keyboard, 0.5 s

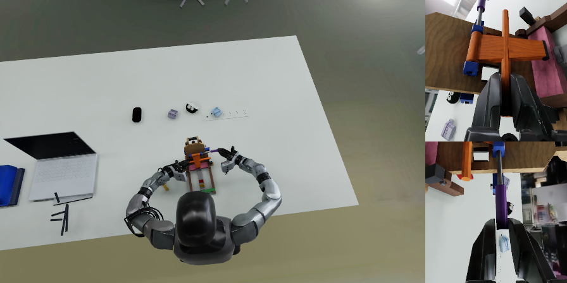R 34 981 350, -79 30 54, -7 -91 41, 12. L -120 1014 299, 77 30 56, 13 79 -60, 9. Camera 1083, 0 93 38, 100 0 0

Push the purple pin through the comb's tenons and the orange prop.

R> a13 s3 l1 x5 L> x9
